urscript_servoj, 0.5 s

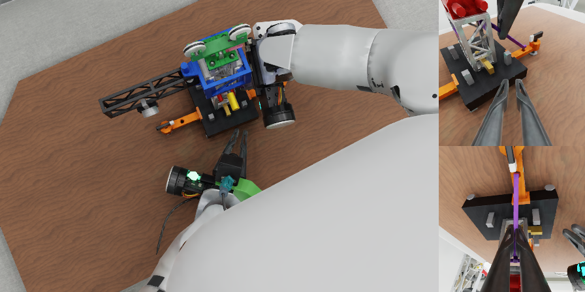R joints -81 -25 109 31 -111 -24 -35, 329 -92 78, 13 24 -96, -96 25 -6, 3. L joints -32 8 -73 30 -37 16 -15, 267 -47 62, 72 -64 -26, -67 -75 0, 9. Camera 151 45 817, 15 -8 -99, -45 -89 0
servoj([-1.4153, -0.4316, 1.9095, 0.5404, -1.9356, -0.4120, -0.6028]) # right
rq_move(235) # right
servoj([-0.5625, 0.1466, -1.2807, 0.5247, -0.6422, 0.2822, -0.2694]) # left
rq_move(197) # left

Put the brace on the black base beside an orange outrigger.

servoj([-1.4014, -0.4169, 1.9133, 0.5712, -1.9447, -0.4221, -0.5876]) # right
rq_move(255) # right
rq_move(199) # left
